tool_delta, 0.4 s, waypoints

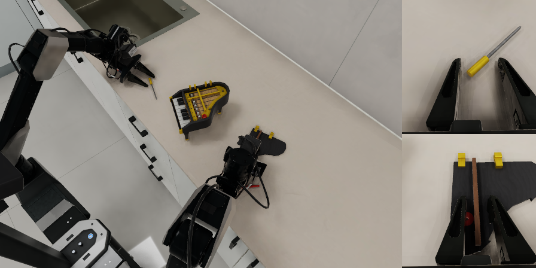R 150 733 397, 46 36 81, 87 1 -50, 21. L -194 739 678, 84 38 -40, -43 0 -90, 42. Camera 750, -1 85 52, 100 1 0

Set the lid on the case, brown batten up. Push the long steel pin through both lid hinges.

R499499505500501499499 L499500503500500500501
